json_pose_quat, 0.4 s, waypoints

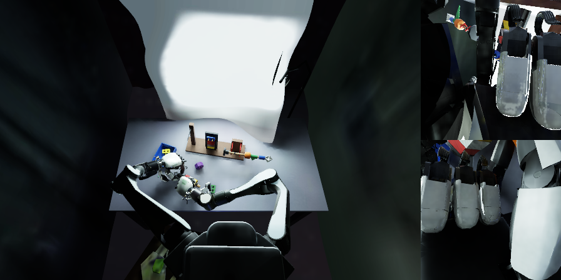R 280 167 29, -12 7 -99, -52 -85 0, 11, tips 43 94 70, 45 56 76, 22 79 11, 36 77 -2, 48 76 -19. L 362 249 24, -40 -49 -77, 75 -66 3, 24, tips 16 -98 82, 21 -47 81, 16 -73 18, 32 -72 8, 49 -71 -4. Camera -127 50 1248, 51 3 -86, 6 -100 0
{"right": {"position": [0.280, 0.167, 0.029], "rotation": [0.016, -0.961, 0.270, 0.066], "gripper": 0.011, "thumb": [0.043, 0.094, 0.070], "index": [0.045, 0.056, 0.076], "middle": [0.022, 0.079, 0.011], "ring": [0.036, 0.077, -0.002], "little": [0.048, 0.076, -0.019]}, "left": {"position": [0.362, 0.249, 0.024], "rotation": [0.153, 0.860, 0.380, -0.302], "gripper": 0.024, "thumb": [0.016, -0.098, 0.082], "index": [0.021, -0.047, 0.081], "middle": [0.016, -0.073, 0.018], "ring": [0.032, -0.072, 0.008], "little": [0.049, -0.071, -0.004]}}

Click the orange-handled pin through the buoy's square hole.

{"right": {"position": [0.288, 0.161, 0.028], "rotation": [0.014, -0.973, 0.221, 0.065], "gripper": 0.000, "thumb": [0.043, 0.095, 0.071], "index": [0.045, 0.055, 0.076]}, "left": {"position": [0.364, 0.249, 0.025], "rotation": [0.151, 0.861, 0.382, -0.300], "gripper": 0.010, "thumb": [0.018, -0.098, 0.081]}}
